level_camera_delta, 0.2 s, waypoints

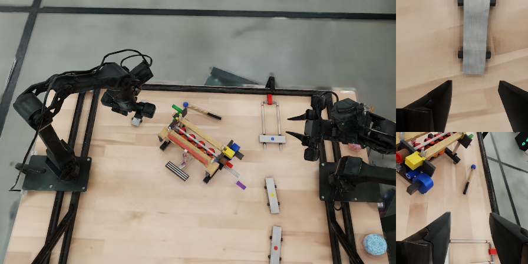R 293 823 401, -72 57 39, 10 -46 88, 33. L -221 1001 525, 0 100 0, 96 0 -29, 41. Camera 1070, 2 91 42, 100 -2 0

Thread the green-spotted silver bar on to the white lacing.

R499504500499499499499 L501530501501500499501
